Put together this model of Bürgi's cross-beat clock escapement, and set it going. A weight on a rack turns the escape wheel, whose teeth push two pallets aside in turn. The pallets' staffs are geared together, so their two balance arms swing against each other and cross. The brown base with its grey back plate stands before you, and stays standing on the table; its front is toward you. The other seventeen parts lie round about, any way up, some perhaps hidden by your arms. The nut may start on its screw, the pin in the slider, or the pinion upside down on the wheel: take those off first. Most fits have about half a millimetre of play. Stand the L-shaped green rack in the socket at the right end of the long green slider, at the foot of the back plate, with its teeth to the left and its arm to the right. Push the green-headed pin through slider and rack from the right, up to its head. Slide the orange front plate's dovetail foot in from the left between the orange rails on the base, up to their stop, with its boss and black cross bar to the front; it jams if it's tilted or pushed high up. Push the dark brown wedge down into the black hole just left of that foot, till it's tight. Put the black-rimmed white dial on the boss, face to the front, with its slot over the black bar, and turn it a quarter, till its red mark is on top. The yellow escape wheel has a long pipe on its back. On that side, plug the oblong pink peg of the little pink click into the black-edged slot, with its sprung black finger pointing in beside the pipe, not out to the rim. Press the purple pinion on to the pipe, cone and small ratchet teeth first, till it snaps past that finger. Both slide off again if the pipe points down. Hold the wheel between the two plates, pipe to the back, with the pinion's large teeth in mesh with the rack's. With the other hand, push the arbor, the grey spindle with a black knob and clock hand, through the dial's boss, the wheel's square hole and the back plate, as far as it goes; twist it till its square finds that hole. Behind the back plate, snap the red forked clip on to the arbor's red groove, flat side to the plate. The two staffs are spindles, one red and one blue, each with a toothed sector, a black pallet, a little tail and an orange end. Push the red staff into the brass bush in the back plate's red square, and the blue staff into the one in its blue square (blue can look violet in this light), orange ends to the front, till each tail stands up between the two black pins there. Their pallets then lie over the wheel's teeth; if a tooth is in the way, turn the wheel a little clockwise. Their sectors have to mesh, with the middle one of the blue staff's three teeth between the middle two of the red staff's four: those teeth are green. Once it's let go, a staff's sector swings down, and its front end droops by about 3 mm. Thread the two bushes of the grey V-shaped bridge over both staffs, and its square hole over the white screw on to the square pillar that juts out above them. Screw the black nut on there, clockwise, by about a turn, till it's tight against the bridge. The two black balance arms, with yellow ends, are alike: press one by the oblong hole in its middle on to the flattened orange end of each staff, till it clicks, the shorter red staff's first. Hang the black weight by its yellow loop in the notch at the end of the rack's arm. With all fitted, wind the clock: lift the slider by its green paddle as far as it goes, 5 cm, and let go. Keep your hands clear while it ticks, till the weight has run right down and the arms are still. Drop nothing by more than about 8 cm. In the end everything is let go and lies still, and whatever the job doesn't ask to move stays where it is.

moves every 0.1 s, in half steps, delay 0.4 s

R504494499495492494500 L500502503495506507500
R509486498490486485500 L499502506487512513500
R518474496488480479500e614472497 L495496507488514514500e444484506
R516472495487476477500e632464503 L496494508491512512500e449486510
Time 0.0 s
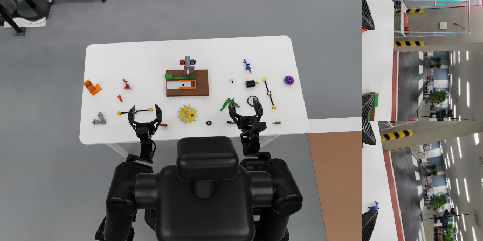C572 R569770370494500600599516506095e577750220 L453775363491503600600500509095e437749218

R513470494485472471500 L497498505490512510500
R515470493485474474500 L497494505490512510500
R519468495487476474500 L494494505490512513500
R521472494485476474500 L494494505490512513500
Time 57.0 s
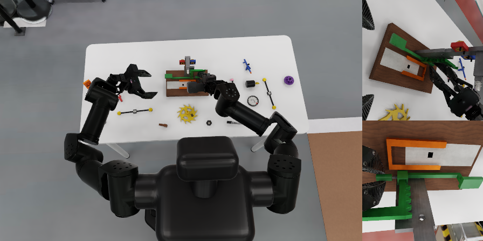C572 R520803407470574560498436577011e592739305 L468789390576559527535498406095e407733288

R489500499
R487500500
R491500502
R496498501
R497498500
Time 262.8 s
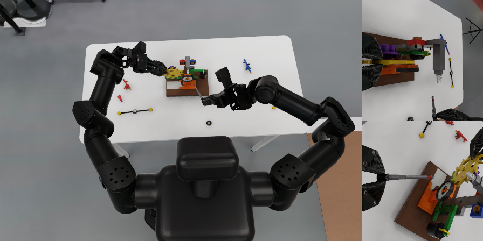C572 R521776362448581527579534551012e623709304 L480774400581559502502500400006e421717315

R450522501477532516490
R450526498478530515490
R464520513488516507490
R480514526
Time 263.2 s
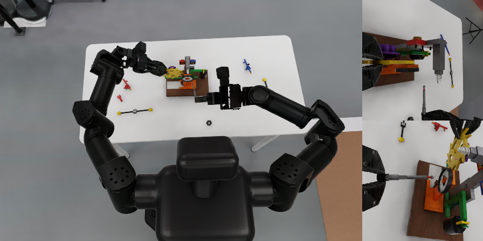C572 R512779364446580528584551517012e619715304 L480774400581559502502500400006e421717315

R490506533
R493504526
R496502514
R497498505
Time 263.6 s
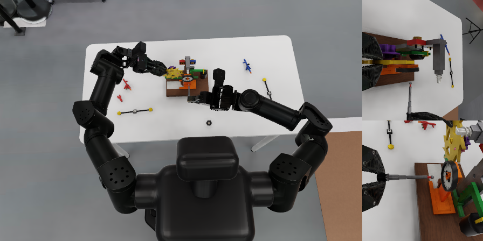C572 R506784367446579527583556501012e614721306 L480774400581559502502500400006e421717315

R498496501
hold
hold
L512506499
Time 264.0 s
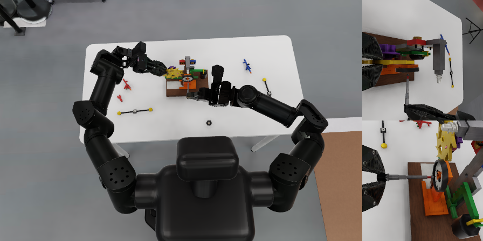C572 R505785370446579528583556501012e612721308 L480774400581559502502500400006e421717315

L523514497499500498495
L533518497
L533520500
L528518501
L524518499
L514512499
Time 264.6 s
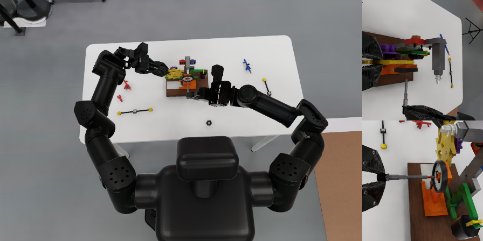C572 R505785370445579528582557501012e612721308 L484776399582558502502499400006e423718315

L510506500
L510504500
L512504499
L512504499
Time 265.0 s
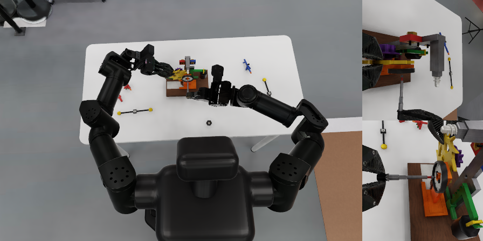C572 R505785370445579528582557501012e612721308 L489779399582558501502499400006e426719316

L510502500
L508502501
L507500502
L507500502
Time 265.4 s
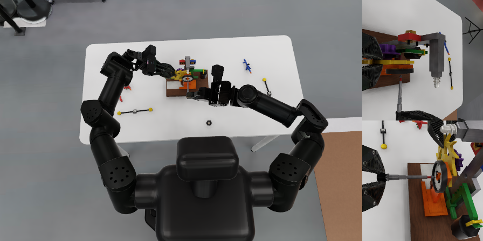C572 R505785370445579528582557501012e612721308 L490780400582558502502500400006e427720316

L507500502
L507498502
L504498502
L506498501
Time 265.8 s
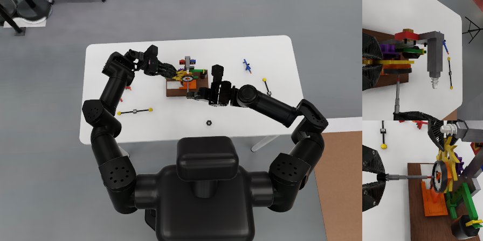C572 R505785370445579528582557501012e612721308 L492780399582558501502499400006e427720316

L508496501
L508498501
L506498501
hold
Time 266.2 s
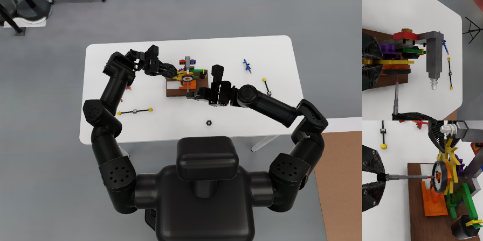C572 R505785370445579528582557501012e612721308 L493780400582558502503499400006e428720316

hold
hold
L506498501
L511498501
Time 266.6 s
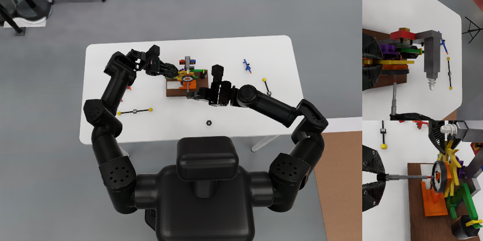C572 R505785370445579528582557501012e612721308 L494780400582558501502499400006e428720317

L516498500
L516498500
L513498500
L510498500
L510498500
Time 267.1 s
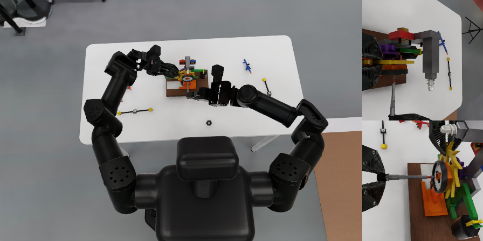C572 R505785370445579528582557501012e612721308 L495780400581558502502499400006e428720317

L510498500
L510498500
L508498501
L507498499
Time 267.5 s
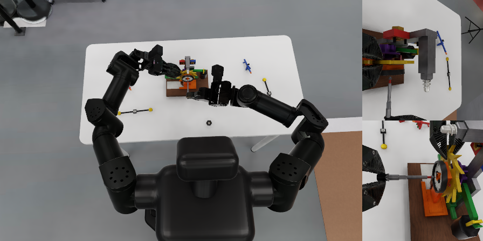C572 R505785370445579528582557501012e612721308 L497780400581558502502499400006e429720317

hold
hold
hold
hold
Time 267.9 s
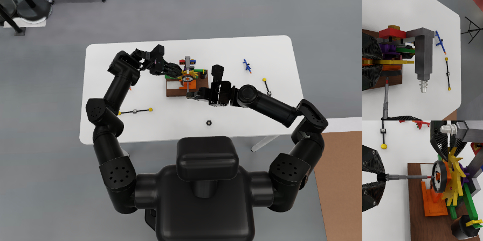C572 R505785370445579528582557501012e612720308 L499780400581558502502499400006e429720317

L499500498
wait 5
R499498508496498501490
R500494516494496502490
R500494526
R499498524
R498500514
R499500511
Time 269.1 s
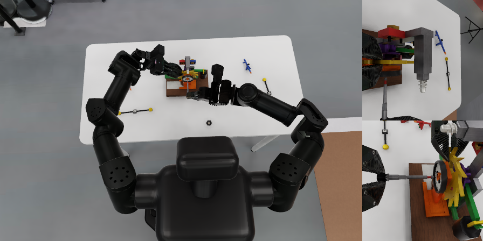C572 R505784371444579524582557501012e611720309 L499780400581558502502499400006e429720317

R497502512
R497502510
R498500504
R498500504
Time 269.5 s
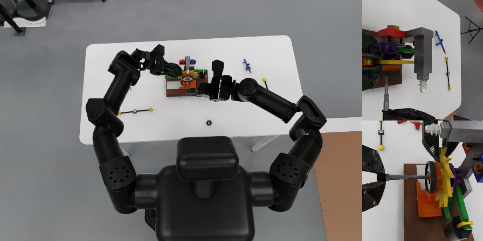C572 R505784374444579525582557501012e609719311 L499780400581558501502499400006e429720317

R498502504
R498502504
R498500504
R499500506
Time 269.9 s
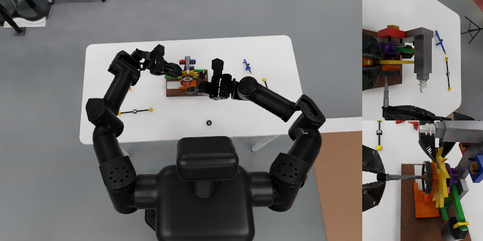C572 R505784376444579525582557501012e609719312 L499780400581558501502499400006e429720317

R499500506
R499500506
R499500506
R498500507
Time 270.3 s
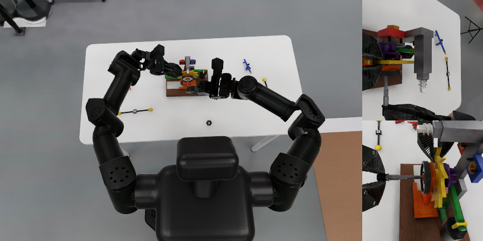C572 R505784376444579524582557501012e608718312 L499780400581558501502500400006e429720317

R499500506
hold
hold
hold
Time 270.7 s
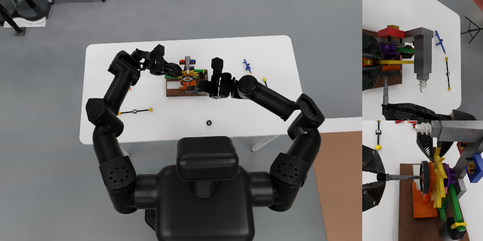C572 R505784377444579524582557501012e608718312 L499780400581558501502500400006e429720317

R499500511
R499500521
R500500526
R500500526
R499500524
R498500520
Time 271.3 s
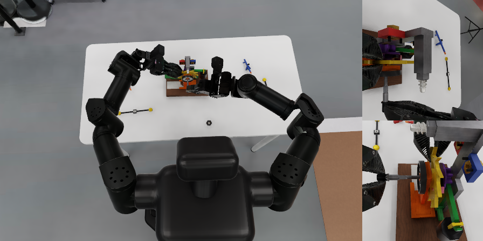C572 R505784379444579524582557501012e607718313 L499780400581558501502499400006e429720317

R498500514
R499500511
R499500511
R498500507
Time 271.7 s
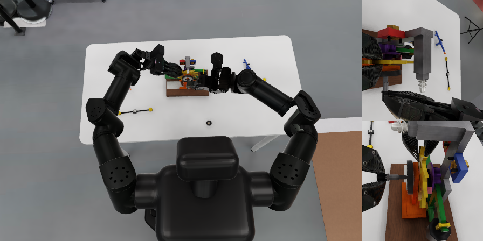C572 R505784384444579525582557501012e604717316 L499779400582558501502500400006e429720317

R498500504
R498500504
R498500504
R500500503
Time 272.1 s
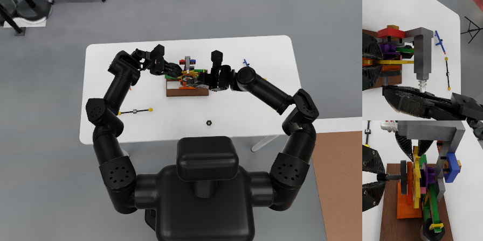C572 R505784386444579525582557501012e603716317 L499780400582558501502500400006e429720317

R500500503
R499500506
R499500506
R498498504
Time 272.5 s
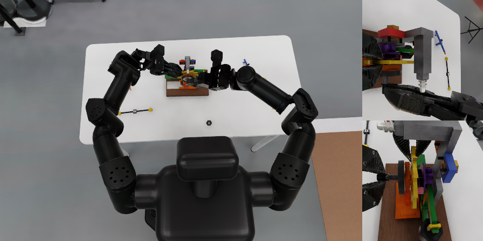C572 R505784387444579524582557501012e602716317 L499780400581558501502500400006e429720317

hold
hold
hold
R500498503
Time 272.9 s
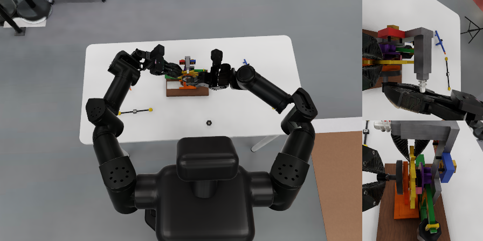C572 R505784387444579524582557501012e601716318 L499780400581558501502500400006e429720317

R499500506
R499500508
R499498506
R500498503
R499500506
R499500506
R499498506
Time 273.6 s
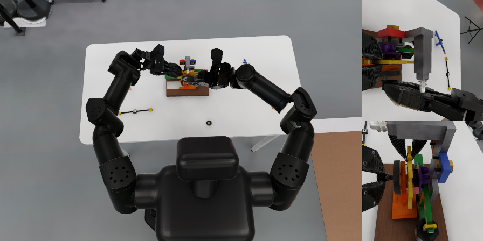C572 R505784389444579524582557501012e601716318 L499780400581558501502499400006e429720317

R500498503
R499500506
R498500504
hold
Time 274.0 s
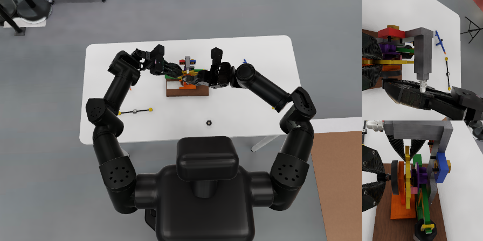C572 R505784389444579524582557501012e600715319 L499780400581558502502500400006e429720317

hold
hold
R500498503
R499498508
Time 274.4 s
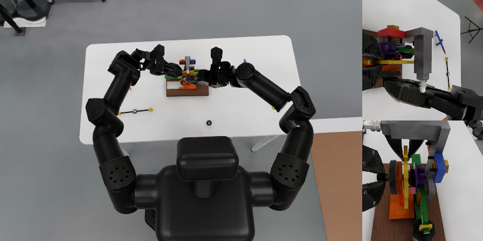C572 R505784390444579524582557501012e600715319 L499780400581558502502500400006e429720317

R499498511
R499498511
R499498506
R498498504
R500498503
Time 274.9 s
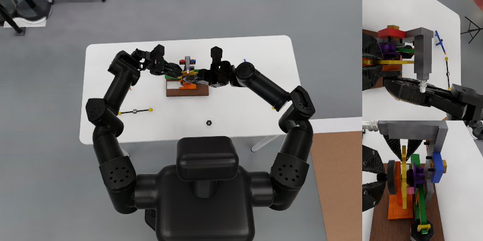C572 R505784391444579524582557501012e599715319 L499780400581558502502500400006e429720317

R500498503
hold
hold
hold
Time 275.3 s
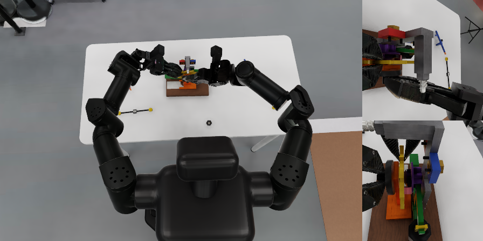C572 R505784392444580524582557501012e598715320 L499780400581558502502500400006e429720317

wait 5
R500498503501500502514 L500500500500500500514
R498498501500500500507 L500500500500500500505
hold
R502504496
R502504496
R502504496
R503504498
R502502499
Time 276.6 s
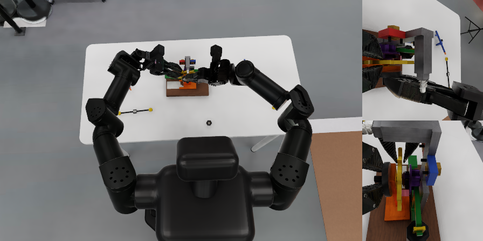C572 R504783392444579525582557501019e598714320 L498780400581558502502500400011e429720317

R502502499
hold
hold
R514482492 L479486499
R527462486 L459472499
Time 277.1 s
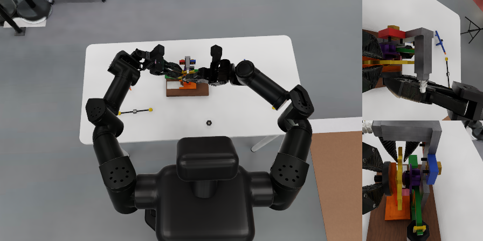C572 R505784392444579524582557501018e599714320 L498780400581558502502500400010e429720317

R542452492502500503500 L446462502
R546452494 L445456505
R569476510501496514500 L453472502502492499500
R584498523503492526500 L460488498500484500500
R614514535504496530500 L466504489498478501500
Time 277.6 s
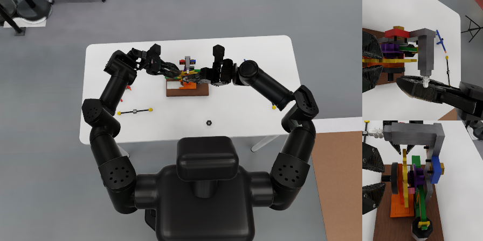C572 R509778389443579524581558502018e603713318 L492776399581558501502499400010e424719315

R610508530503492536500 L469508486500474500500
R577508521500498520500 L483506488500486500500
R558500515499498518500 L484508487500486500500
R553492506501490527500 L477508490500476500500
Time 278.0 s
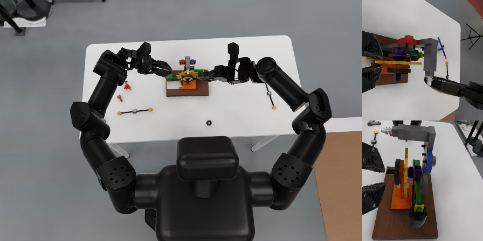C572 R523775392428566521569572509018e610710315 L483773399581558509513499401010e415718310

R557498511502496522500 L466514483498474501500
R536492507502496519500 L472510484500476500500
R528490501501494517500 L470512485500476500500
R527488502501494517500 L469514484498474501500
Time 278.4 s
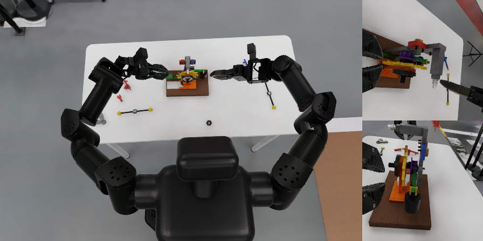C572 R537775394415550517552584512018e610709316 L479775396578558521528498404010e406719301

R524484499502494519500 L469512484498474501500
R523484497502494519500 L469510484498474501500
R514494499502498509500 L468512485498474501500
R502502503 L470512485500476500500e481502459
